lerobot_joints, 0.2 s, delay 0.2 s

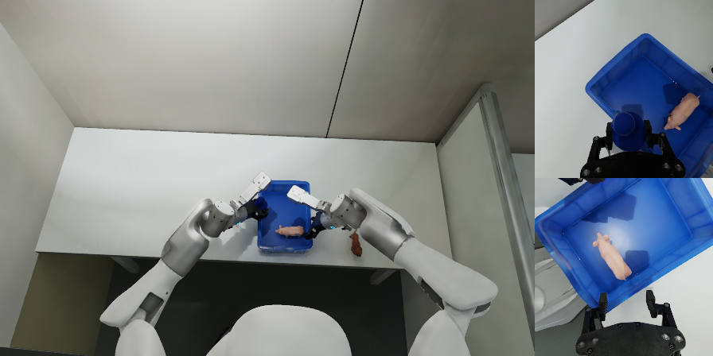R joints 92 30 -108 -78 70 49 24, 508 -78 115, 15 30 -94, 90 -43 1, 53. L joints -44 30 45 -88 -48 63 -2, 557 92 127, 51 -39 -77, -61 -80 0, 43. Camera 77 38 1297, 45 3 -89, 8 -100 1
{"right_j1.pos": 92.0, "right_j2.pos": 29.8, "right_j3.pos": -108.4, "right_j4.pos": -77.5, "right_j5.pos": 70.3, "right_j6.pos": 48.8, "right_j7.pos": 24.4, "right_grip.pos": 75, "left_j1.pos": -44.5, "left_j2.pos": 30.0, "left_j3.pos": 44.6, "left_j4.pos": -88.0, "left_j5.pos": -47.9, "left_j6.pos": 62.6, "left_j7.pos": -1.7, "left_grip.pos": 60}

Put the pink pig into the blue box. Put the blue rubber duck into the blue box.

{"right_j1.pos": 87.6, "right_j2.pos": 37.7, "right_j3.pos": -100.5, "right_j4.pos": -84.8, "right_j5.pos": 83.2, "right_j6.pos": 56.3, "right_j7.pos": 4.9, "right_grip.pos": 75, "left_j1.pos": -50.2, "left_j2.pos": 22.1, "left_j3.pos": 49.5, "left_j4.pos": -78.6, "left_j5.pos": -45.4, "left_j6.pos": 60.7, "left_j7.pos": -3.2, "left_grip.pos": 0}
